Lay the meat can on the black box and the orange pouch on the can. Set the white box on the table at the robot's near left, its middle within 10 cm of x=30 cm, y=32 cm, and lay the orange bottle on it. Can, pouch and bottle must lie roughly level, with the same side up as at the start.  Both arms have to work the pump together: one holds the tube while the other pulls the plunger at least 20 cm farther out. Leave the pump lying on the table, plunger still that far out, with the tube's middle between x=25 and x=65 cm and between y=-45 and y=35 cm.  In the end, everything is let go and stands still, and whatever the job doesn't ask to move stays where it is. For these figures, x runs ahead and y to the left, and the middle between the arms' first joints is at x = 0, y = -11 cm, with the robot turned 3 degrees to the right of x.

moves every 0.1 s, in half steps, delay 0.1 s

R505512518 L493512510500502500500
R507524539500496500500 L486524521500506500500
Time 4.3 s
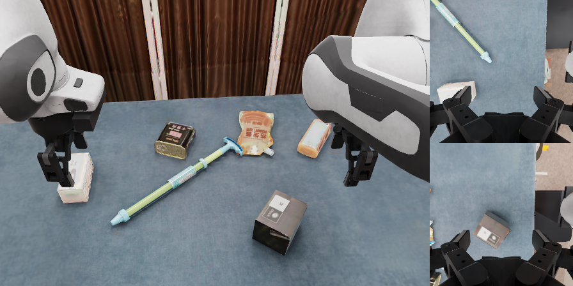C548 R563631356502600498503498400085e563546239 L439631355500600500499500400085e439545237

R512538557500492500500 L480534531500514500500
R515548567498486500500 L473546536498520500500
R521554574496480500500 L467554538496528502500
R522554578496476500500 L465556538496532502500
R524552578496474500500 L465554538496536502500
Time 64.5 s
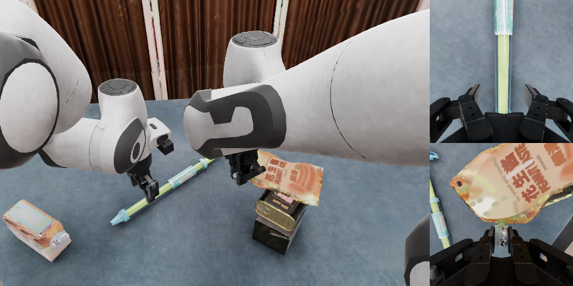C548 R516658368498600499553500415016e553538271 L457690383499600500566500425060e445544304

R507522460502512496490
R510520471502508496490
R510518477502508496490
R508518478502506496490
R506522478502506496490
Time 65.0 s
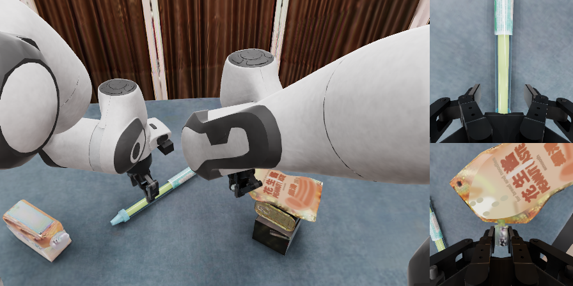C548 R515662364499600500550501414016e552538270 L457690383499600500566500425060e445544304

R504524478502506498490
R503526480
R504528478
R504524478
R503522480498504498490
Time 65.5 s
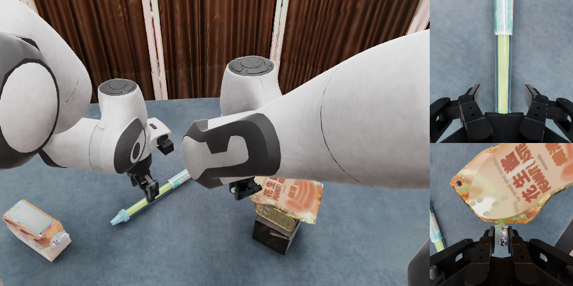C548 R515664364499600502550502414016e552538270 L457690383499600500566500425060e445544304

R503520480496504498490
R503520480496504498490
R503518480496504498490
R503518480496504498490
R503516482
R503514486
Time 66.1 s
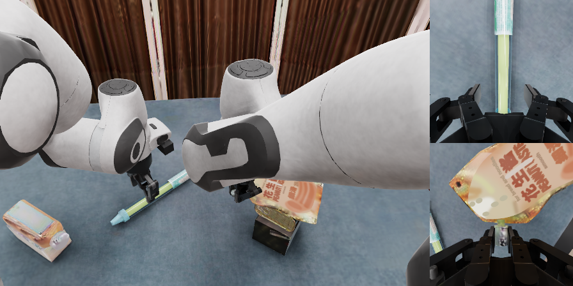C548 R515665363499600501550502413016e552538270 L457690383499600500566500425060e445544304

R503510490
R504508494
R504504496
R504504498
R504502500
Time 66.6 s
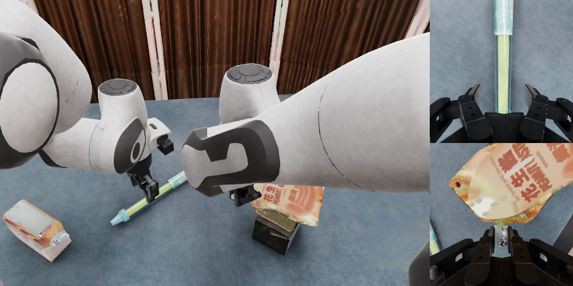C548 R515666362499600501549501413016e552538270 L457690383499600500566500425060e445544304

hold
hold
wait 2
R500498500500500498529
R496496502500500498529
R496494502500500498529
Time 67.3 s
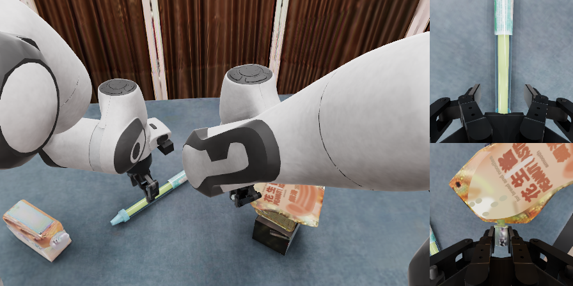C548 R516666361499600500548500412021e553538270 L457690383499600500566500425060e445544304

R496488504502498500520
R495446514502498500507
R494406522
R491400541
R490404559506496498500
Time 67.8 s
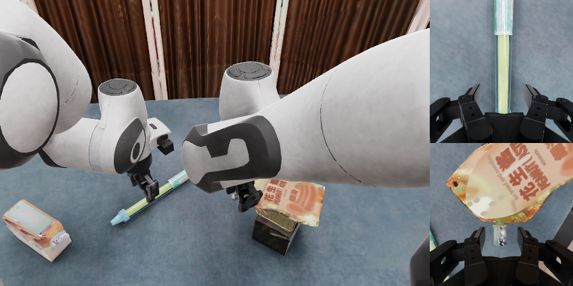C548 R515663362499600498547498412045e553538271 L457690383499600500566500425060e445544304

R489430571506492498500
R489454575504492498500
R488472581500492500500
R488482585498492500500
R485486591498492500500
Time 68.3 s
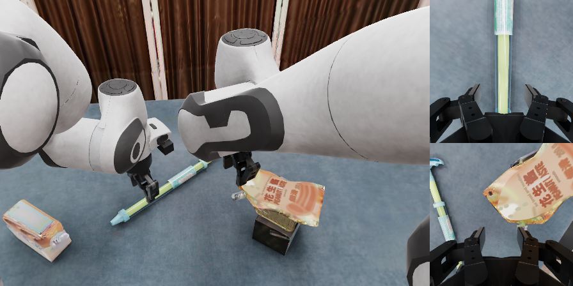C548 R514656373500600501550501414045e553538275 L457690383499600500566500425060e445544304

R483484593498492500500
R481486593498492502500
R481486593498492502500
R483492591500492500515
R485496589500492500515
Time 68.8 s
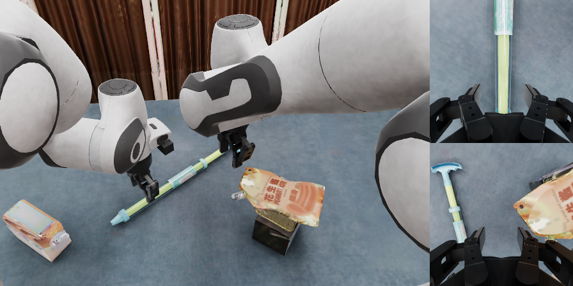C548 R512658387500600501554500416046e554540291 L457690383499600500566500425060e445544304

R486504585500492500514
R486510583500492502500
R486516581500494502500
R486520579502494502500
R486524579504494502500
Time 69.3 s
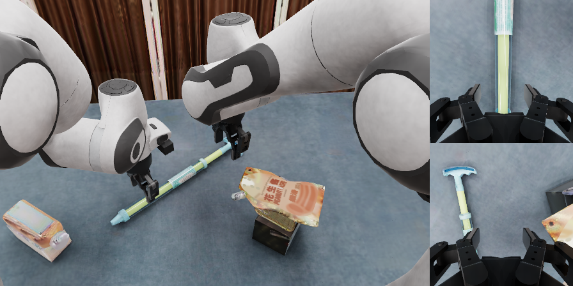C548 R511665398501600498558498418060e556544306 L457690383499600500566500425060e445544304

R484526577504492502500
R484526577504492502500
R484526577504492502500
R482526579506494502500
R482524579506494502500
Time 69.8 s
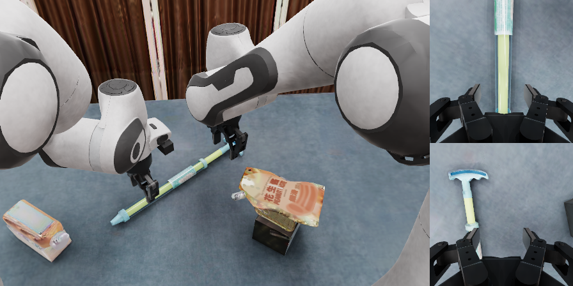C548 R510676407501600497561497421060e557551319 L457690383499600500566500425060e445544304

R482524581506494500500
R484522581506492500500
R484518581508494503500
R485512575508494503500
R487504569508496503500
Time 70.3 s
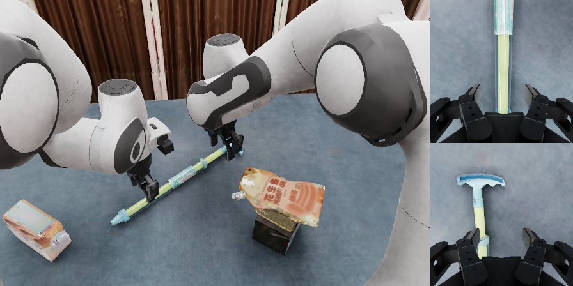C548 R508687415501600497564497423060e556559330 L457690383499600500566500425060e445544304

R490488559506496502500
R492482556508496503500
R492476552508496501500
R494476550508496501500
R494476550508496501500
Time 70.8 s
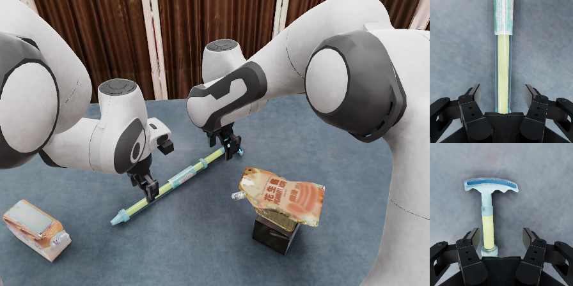C548 R507692419501600497565497424060e555564335 L457690383499600500566500425060e445544304

R494476550506496502500
R494478550506498502500
R497476548506496502500
R497472544506496500500
R497468540508496501500
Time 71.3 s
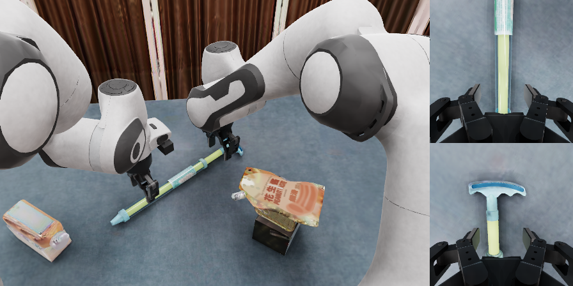C548 R507694421500600497564497424060e555566337 L457690383499600500566500425060e445544304

R497462536508496501500
R497460536508496501500
R497458536508496501500
R499458536508498501500
R500464528506498502500
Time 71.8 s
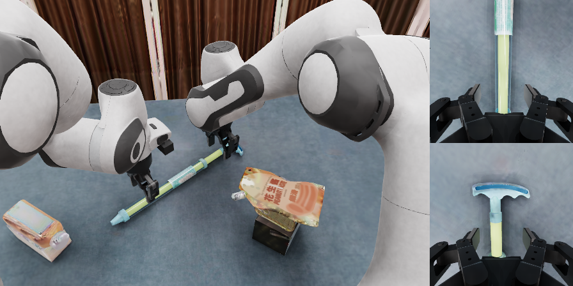C548 R506693424500600499565499424060e555567337 L457690383499600500566500425060e445544304

R501474516
R504484502
R504492494
R505496490
R505498490
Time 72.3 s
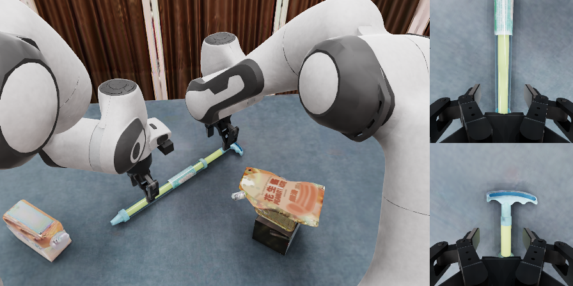C548 R506690427500600501566501425060e555566337 L457690383499600500566500425060e445544304

R503498492
R503500492
R501500492
R499500492
R496500494
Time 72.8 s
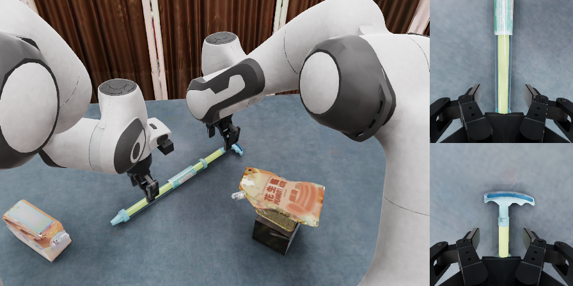C548 R507690426500600500566500425060e555566337 L457690383499600500566500425060e445544304

R496498496
R496498498
hold
hold
hold
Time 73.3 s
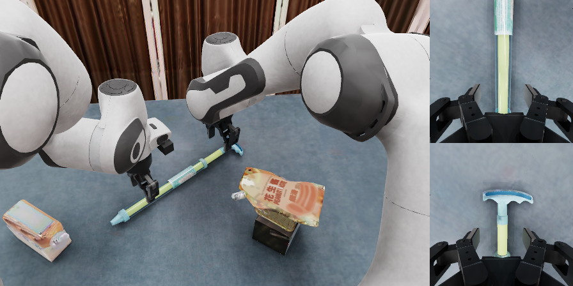C548 R506690425500600500566500425060e555566336 L457690383499600500566500425060e445544304

hold
R500520502 L500518500
R502534502 L500532500
R502544502 L500542500
R500542506 L500542502
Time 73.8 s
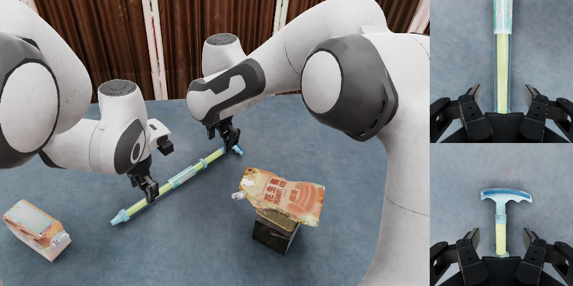C548 R507691424500600499566499425060e555566337 L457691382500600499566499425060e445544305

R499544510 L502544506
R499540514 L503542508
R499538514 L503540510
R499538516504500498500 L503538510
R499536516 L503536510
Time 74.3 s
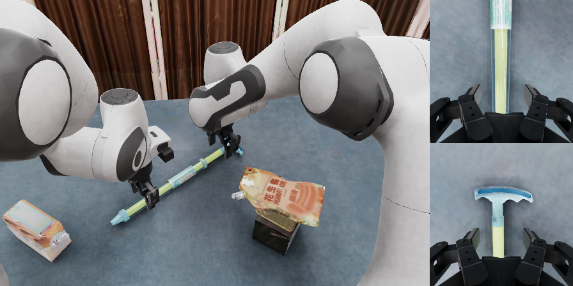C548 R507696423499600498565500424060e555568338 L457695381499600498566499425060e446546308

R499536516 L503534512
R499536516 L505534512
R499530516 L505528512
R497524516504500496500 L505524512
R497520518504500496500 L505520514
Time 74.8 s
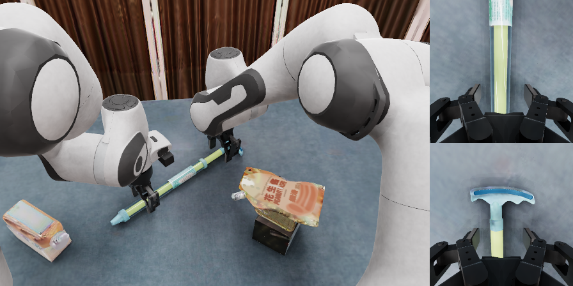C548 R507699423498600498565500424060e555569339 L457699380499600498566499425060e447547310

R497516518504500494500 L505516514
R497516518504500494500 L505516514
R497516518504500494500 L505516514
R497514518504500496500 L505514512
R497512518 L505512510
